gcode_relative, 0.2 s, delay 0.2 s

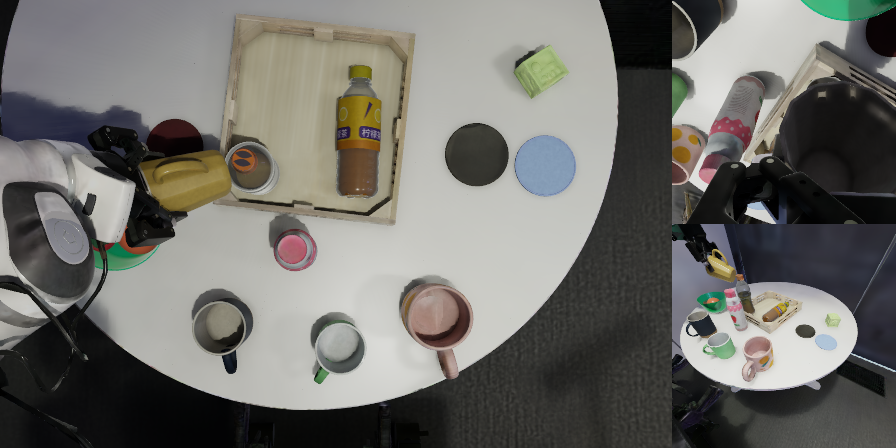R 627 171 232, 8 -38 -92, 91 40 -8, 77. Camera 539 -33 1078, 5 -1 -100, 2 -100 1

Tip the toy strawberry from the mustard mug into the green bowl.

G91 G1 X-3.2 Y-29.0 Z1.5 A5.2 B1.6 C-1.0 S35.9
